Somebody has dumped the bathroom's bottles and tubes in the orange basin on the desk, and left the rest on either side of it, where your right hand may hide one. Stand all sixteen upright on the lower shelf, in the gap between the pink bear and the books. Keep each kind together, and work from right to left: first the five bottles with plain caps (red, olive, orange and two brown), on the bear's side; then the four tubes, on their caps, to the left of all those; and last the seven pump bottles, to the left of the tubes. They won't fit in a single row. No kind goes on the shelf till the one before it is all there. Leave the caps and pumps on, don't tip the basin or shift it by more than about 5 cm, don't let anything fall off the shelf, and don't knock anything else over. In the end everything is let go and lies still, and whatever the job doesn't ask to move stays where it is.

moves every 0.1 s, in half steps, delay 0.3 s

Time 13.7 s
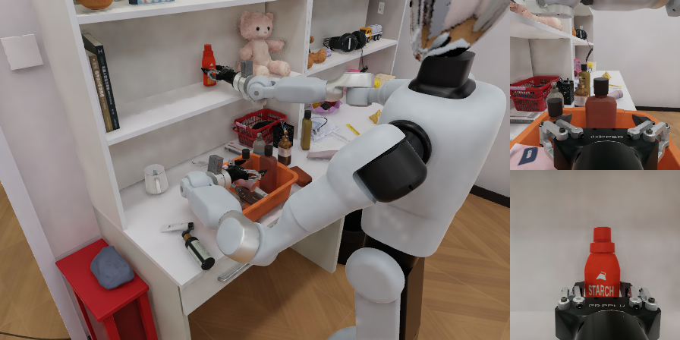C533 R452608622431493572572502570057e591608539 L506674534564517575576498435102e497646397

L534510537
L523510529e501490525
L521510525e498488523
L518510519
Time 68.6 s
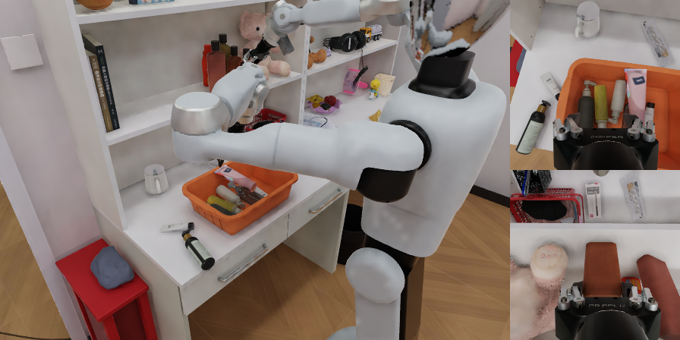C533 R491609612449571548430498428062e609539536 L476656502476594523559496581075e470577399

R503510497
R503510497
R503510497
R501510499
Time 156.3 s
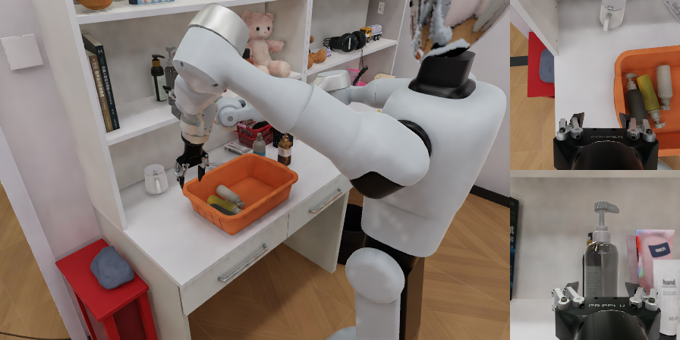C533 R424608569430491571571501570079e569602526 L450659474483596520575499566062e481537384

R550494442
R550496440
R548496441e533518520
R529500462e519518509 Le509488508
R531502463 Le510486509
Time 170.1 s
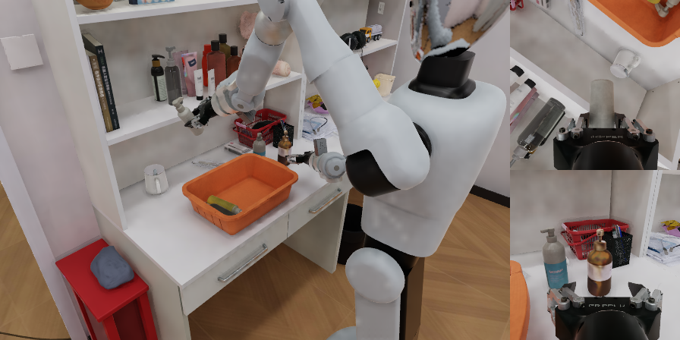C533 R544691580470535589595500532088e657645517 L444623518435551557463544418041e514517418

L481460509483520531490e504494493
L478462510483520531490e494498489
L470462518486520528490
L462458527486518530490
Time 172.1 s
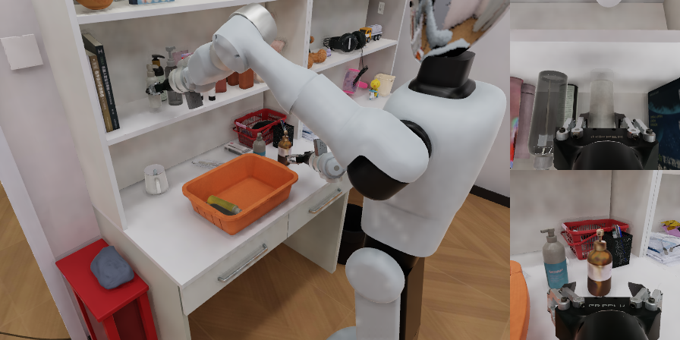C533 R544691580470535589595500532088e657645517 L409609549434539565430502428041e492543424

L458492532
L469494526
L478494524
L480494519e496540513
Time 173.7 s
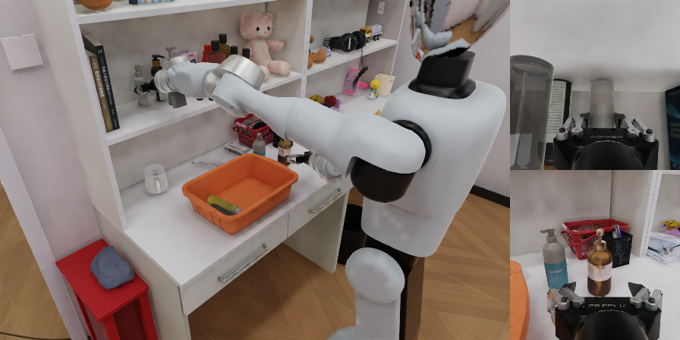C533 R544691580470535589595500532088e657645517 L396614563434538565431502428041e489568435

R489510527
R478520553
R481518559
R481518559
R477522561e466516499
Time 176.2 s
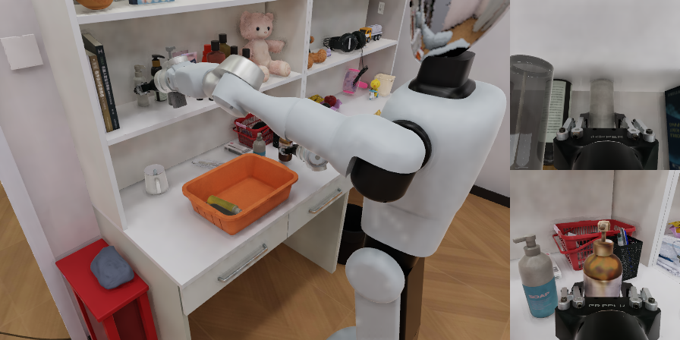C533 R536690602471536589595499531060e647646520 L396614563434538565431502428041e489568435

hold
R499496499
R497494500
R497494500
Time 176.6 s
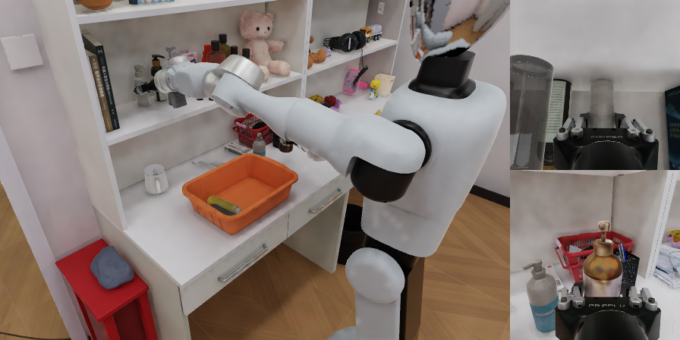C533 R536682602470535589595500532060e649645521 L396614563434538565431502428041e489568435

R497494500
R500496500
hold
hold
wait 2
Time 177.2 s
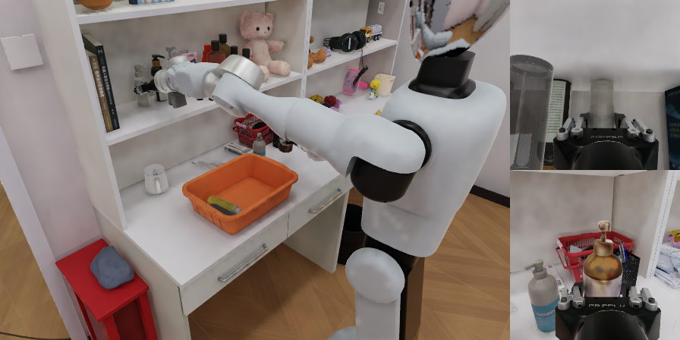C533 R535681602470535589595500532060e649645521 L396614563434538565431502428041e489568435

R482482484500496500490 L500500500500500500526
R465462468500492500490 L500500500500500500526
R462460468500492500490 L500502500500500500522
R460460466500490500490 L512500487499500499507
R457460461499490499490 L527496473
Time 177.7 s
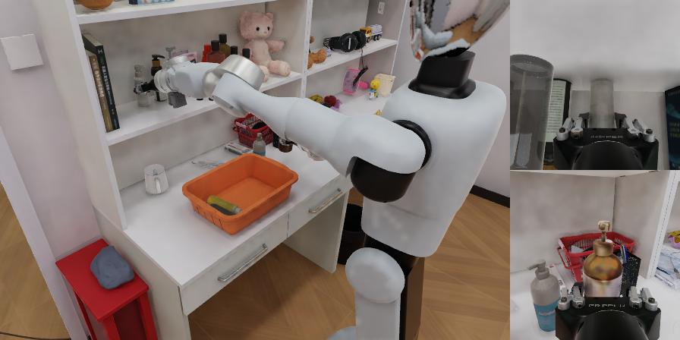C533 R533678599468535588594499534060e648645521 L396614563434537565431502428060e489567434

R453452457499490501490 L535492467e466464442
R465466470499492501490 L532506483e473488459
R466468472499492501490 L543506477
R460462466500490500490e477510495 L552494464
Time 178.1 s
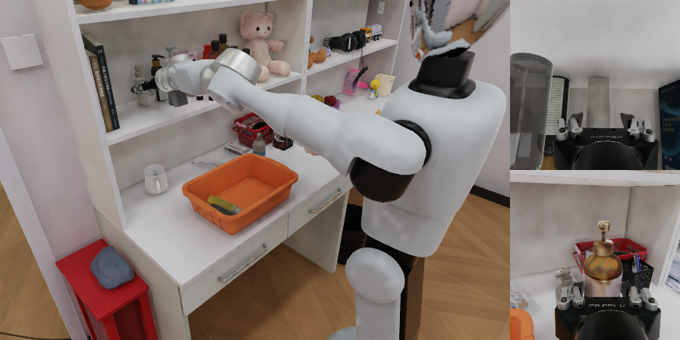C533 R525670592463535586592499540060e645645522 L398611558433537564431501427066e486562428

R450450457499488501490e470514494 L557490452
R466466472499494501490 L548500474
R466466475500494503490 L547502472e484488455
R459462468500490500490 L549494458e480486444
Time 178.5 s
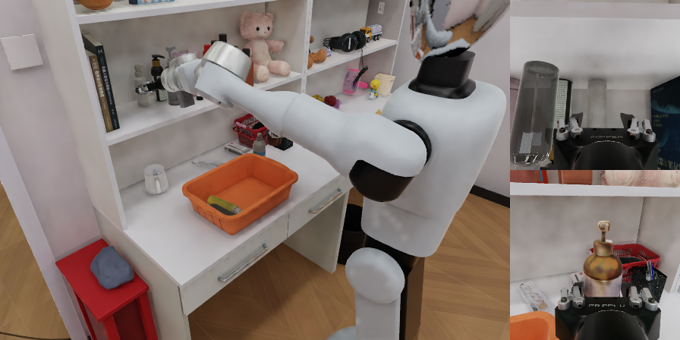C533 R518663585458536583589499546060e641646522 L406609550433537564431502427066e482557418

R449452458500488500490 L556490451
R465464473500492503490 L548496474
R463468472499492501490 L548498471
R459464468499490499490 L548492457
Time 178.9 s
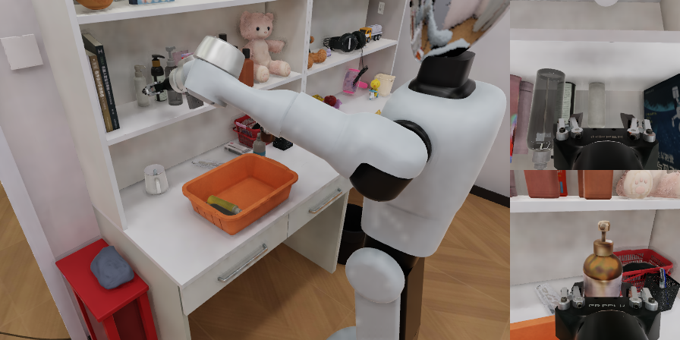C533 R511656580453536581586499550060e636647522 L414607542433537564431502427066e479552409

R447450460500488503490 L554488449
R465466473500492503490 L542498468
R465470473500492500490 L541504467
R456462468500492500490e461478522 L545502454497500497500
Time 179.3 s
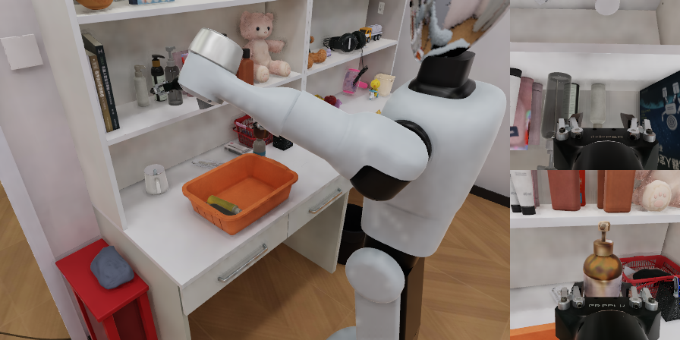C533 R503649574448536578583500556060e630646524 L423604535433537565431503428066e478548400

R446450461499490501490e454472526 L553498445e493494448
R465464476501492501490 L539500466e493502464
R465466476501492501490 L532522465490500491488
R457466467501490499490 L529534451484496485488
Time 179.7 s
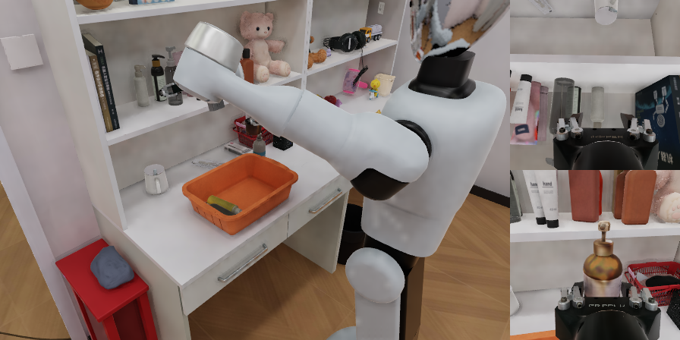C533 R495642568444537574580500560060e624644526 L431603526433538564431502427066e478545393

R446452461500488500490e454468523 L528532442484496485491
R465468476500492500490e472462528 L522524464490498491500
R468464482501494501490 L517526467488498489500
R461464475501492499490 L516538455484496485500
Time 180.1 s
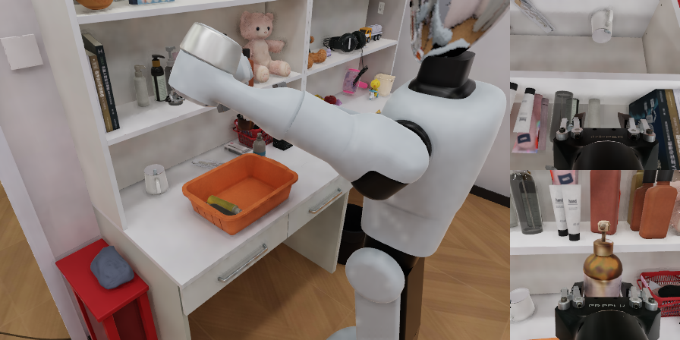C533 R487635562439537570575500566059e617641528 L436608517436550559433501426055e477544387

R447454463500488500490e453462519 L516540447484494482500e493510478
R465468476500492500490e471456525 L514528467490496488500e494512486
R465466482503494500490 L511530470488496489500
R458464478501492499490 L515542460484496485500
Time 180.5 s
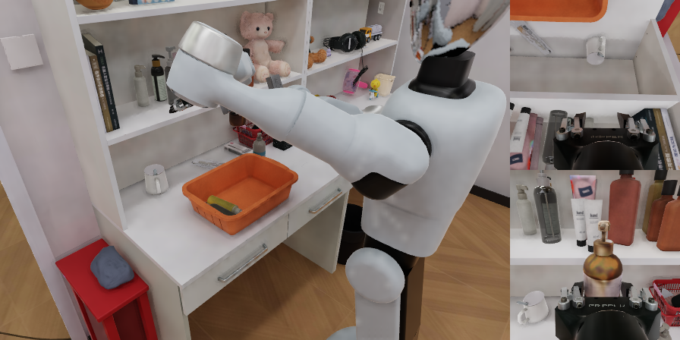C533 R479628556435537566571501570059e610635532 L440614508440561551435500424055e477543383

R445456466500488500490e454454515 L513544453482496484500
R464468478500492500490e474450522 L506528467488496489500
R464466483501494501490 L504530469488496489500
R455466481500492500490 L505540459485494484500
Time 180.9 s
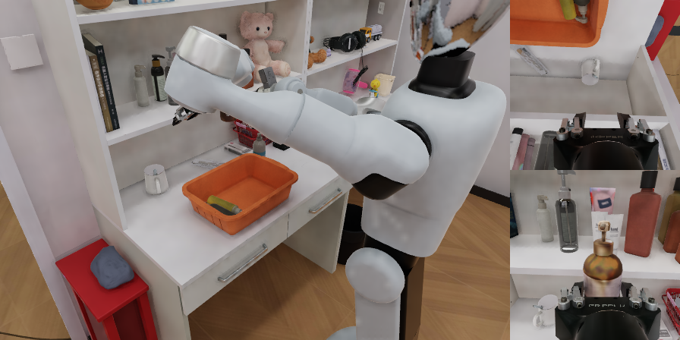C533 R471621551431537562567500574059e603628534 L443622501445572543437498422055e476544381

R442458472500490500490e455446511 L505544450484494482500
R461470483500494500490e471442517 L500530467490496491500
R457470496503494500490 L503532467488496489500e491516498
R443476497501494499490 L508544456482494484500e490518499
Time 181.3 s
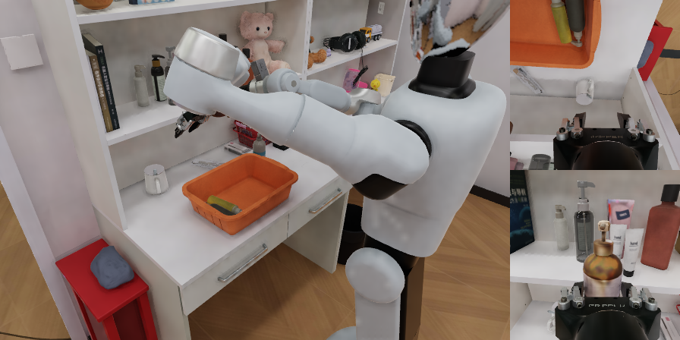C533 R462615546427537558563501578059e597620536 L445629493452581534439497420055e476545380

R432470495501494499490 L508550450482492481500
R435484511e463444502 L508548450482494481500
R442502534e475444507 L506552446479494481500
R453508546 L502548450482494484500
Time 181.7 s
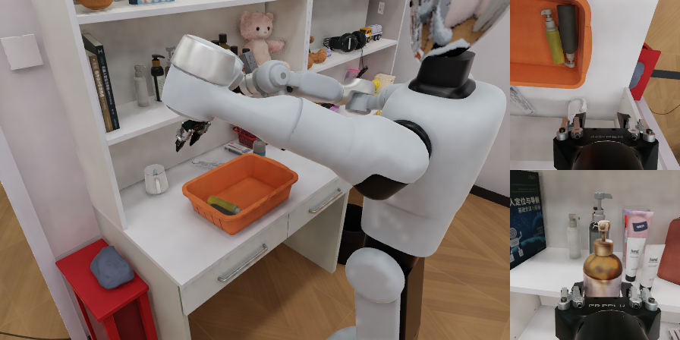C533 R452609545425536555559500581059e590611537 L447636485459588523442494419055e475547380

R459510536 L503548452482494484500
R464508527 L508548450481494482500
R470506524e487472499 L505544456484494485500
R477506519e490468502 L504536466487494488500
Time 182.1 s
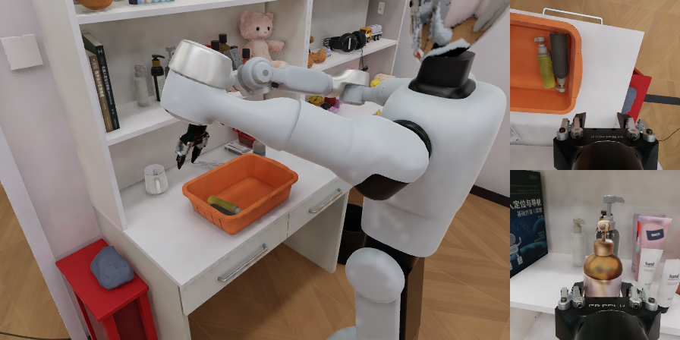C533 R442610551424536555558500581059e584604537 L449646475470595510444491418055e474549380

R482502516 L502528472488496489500
R484506512 L502524477491498492500
R488504508 L499518483494498495500
R492504506 L502516486494498495500e505488510
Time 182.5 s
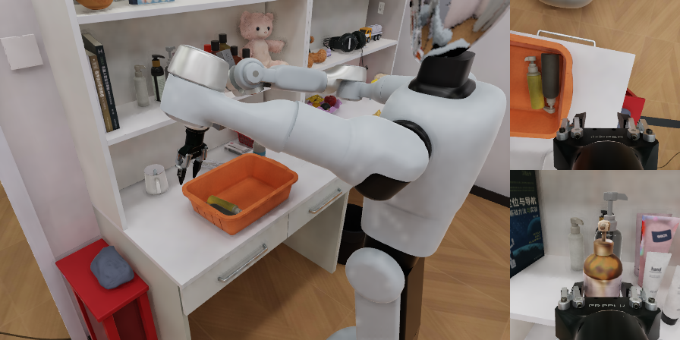C533 R437611554425536555559500581059e581601536 L450653467480598499445488417055e474551382

R493502505e499480504 L502514486494498495500e508484512
R493504505e499478504 L501510487496498496500
R493502507 L498510487496498496500
R498504509 L500508492
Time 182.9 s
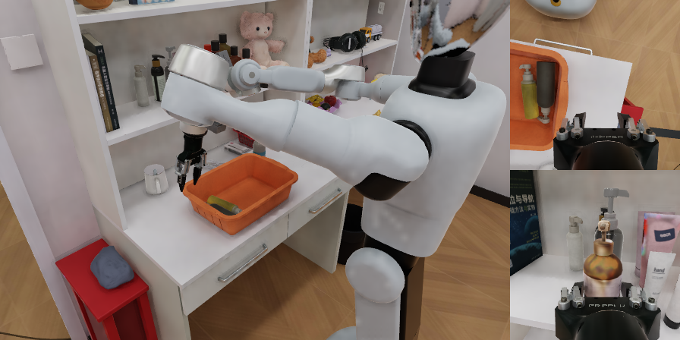C533 R435613555425536555559500581059e580600536 L451656464483598495446487417055e474551383

R497506503 L498506496
R497510500 L500504497
R497510500 Le504488504
R500510500e501492501 Le504488504
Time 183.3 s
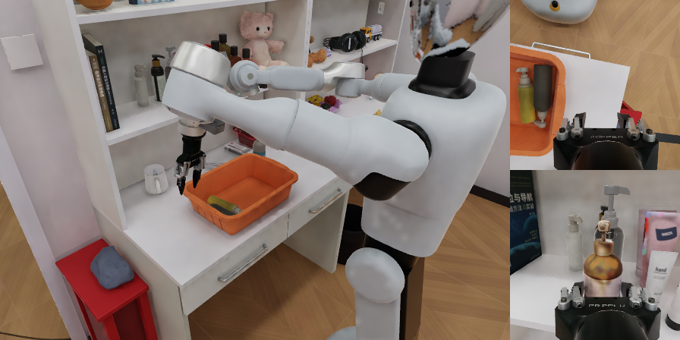C533 R434613556425536555559500581059e580598536 L450657463485599493446486417055e474550384

R500510500e501492501
R500510500
R500510500
R500510500
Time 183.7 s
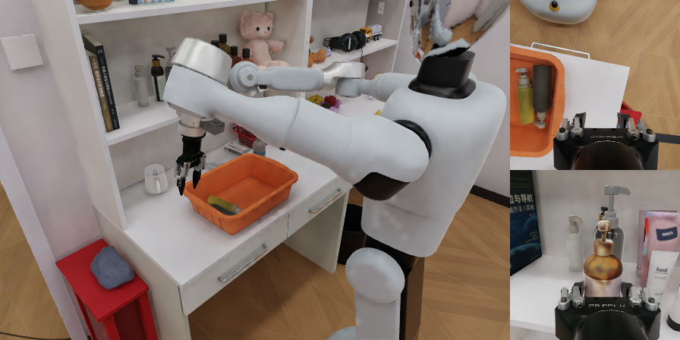C533 R434613556424535555559500581059e580597536 L450658463485599493446486417055e475549385

R500508500
R500508500
R500508500
R501508501
R501508501499498499526
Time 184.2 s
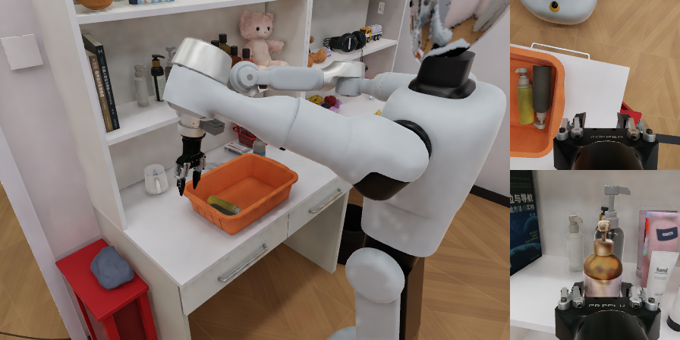C533 R434613556424535555559500581059e580597536 L450658463485599493446486417055e475549385

R500508500499498499526
R501504501500500500522
R501496501500500500506
hold
hold
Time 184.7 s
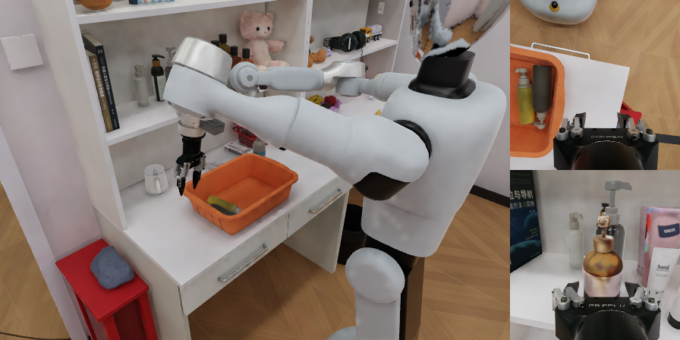C533 R434615556424536554558500581083e580597536 L450658463485599493446486417055e475549385

R500496500
R523490483
R547484467
R556484454
R556488451
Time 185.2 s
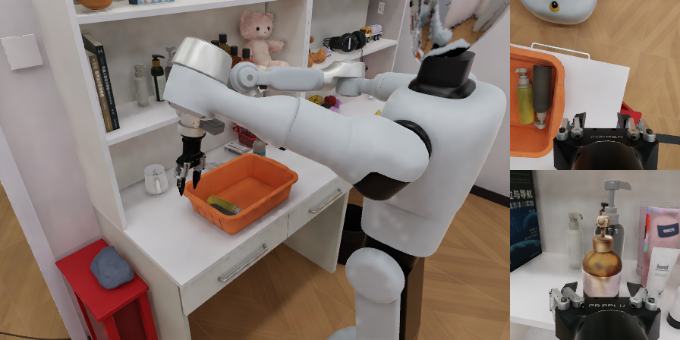C533 R436614556425536555559500581084e582597537 L450658463485599493446486417055e475549385

R559488453
R562508473500498503500
R565528491
R567544504501498501500
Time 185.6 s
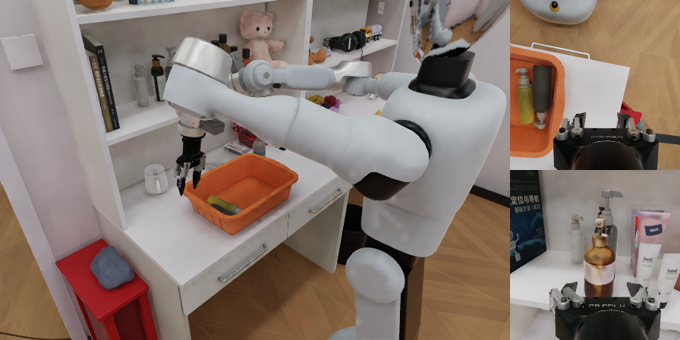C533 R448611548425536555559500581084e590599541 L450658463485599493446486417055e475549385

R540526501
R536532505501496501500 Le504490504
R543538515 Le504490504
R558556526499498501500e571536508
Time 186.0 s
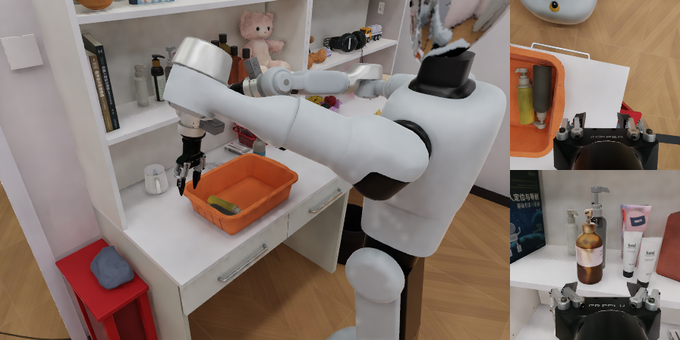C533 R459616548423534554558500582084e601602544 L450658463485599493446486417055e475548385

R535536513e545530501
R535538515499500501500
R539538519502498504500
R552556529
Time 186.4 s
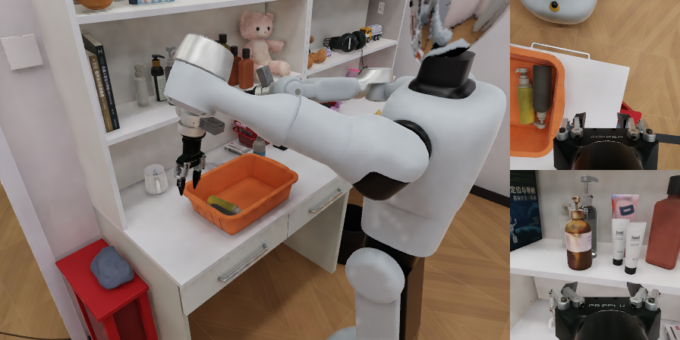C533 R467623551422533553556501583084e612606546 L450658463485599493446486417055e475548385

R533542517
R532538516501498501500
R538542521
R552562532500498500500
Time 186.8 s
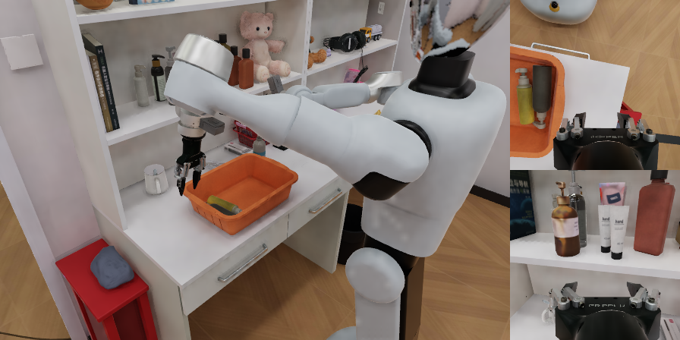C533 R475631556421531553556502583084e622609546 L450658463485599493446486417055e475548385

R532538518e542514492
R533540520e541516491
R536544522500498503500
R550558532500498503500
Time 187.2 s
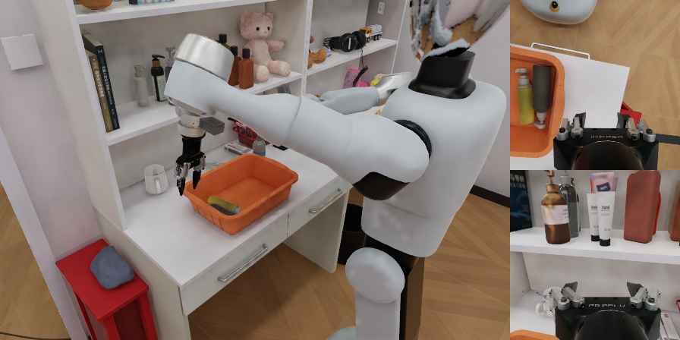C533 R482638560419529551554502584084e632610546 L450658463485599493446486417055e475547385

R534544523
R534542523501500499500 L512510519
R538542524503498503500 L524520539
R551562536 L535526548501500501500
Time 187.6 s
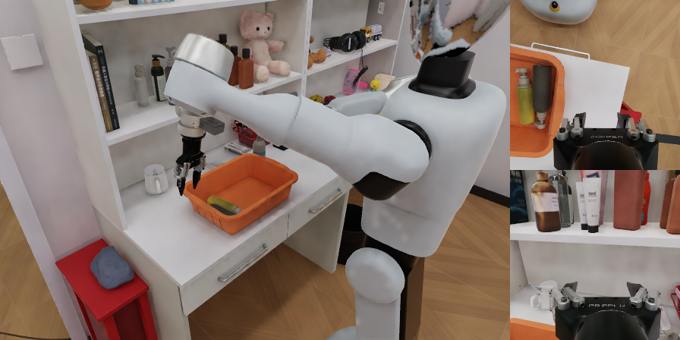C533 R489646564418527550553503585084e641612544 L450658463485599493446486417055e475548387

R535544524 L520516529
R532540521500498500500 L521518533
R538544524 L529526545501500501500
R553564537501500499500 L539532558
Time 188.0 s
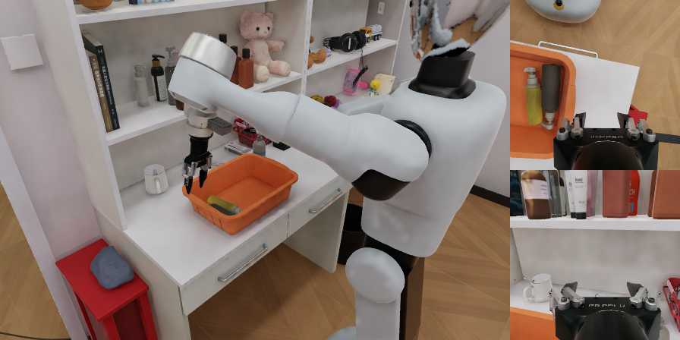C533 R496654569417525550552502585084e647611543 L455661470484599493446486417055e476549394

R534542523e524510489 L523520534
R535544521503500500500e522512488 L523518534501500501500
R539546522503498503500 L526524546
R552564532500498500500 L541532556501502501500e505534551
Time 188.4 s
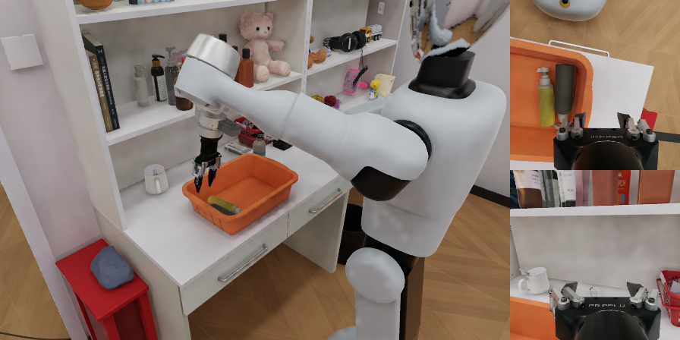C533 R503662573416524548550502587084e653611541 L461666479484599494446486417055e477551403

R534544523 L523520534e500528527
R534544523501500499500 L523520534501500501500
R538548521 L528524547502500504500
R552566529501498499500 L541532556
